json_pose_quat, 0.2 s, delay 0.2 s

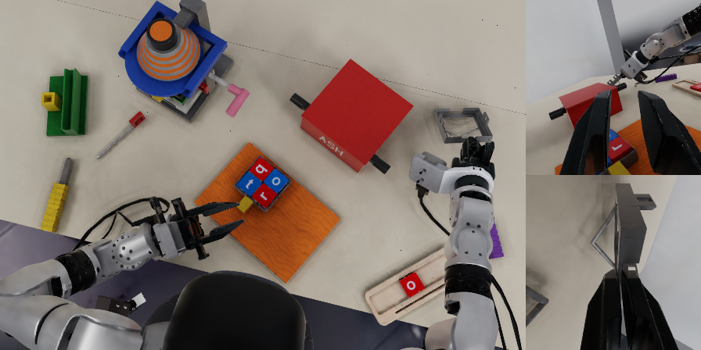R 412 -305 54, 86 -7 -51, 52 14 85, 2. L 205 41 117, 46 -85 25, -82 -51 -26, 21. Camera 85 -28 911, 23 5 -97, 21 -98 0
{"right": {"position": [0.412, -0.305, 0.054], "rotation": [0.394, 0.583, 0.645, 0.300], "gripper": 0.002}, "left": {"position": [0.205, 0.041, 0.117], "rotation": [0.310, 0.477, -0.383, 0.728], "gripper": 0.021}}

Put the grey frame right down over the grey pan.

{"right": {"position": [0.412, -0.308, 0.067], "rotation": [0.394, 0.588, 0.638, 0.303], "gripper": 0.000}, "left": {"rotation": [0.311, 0.476, -0.382, 0.728]}}
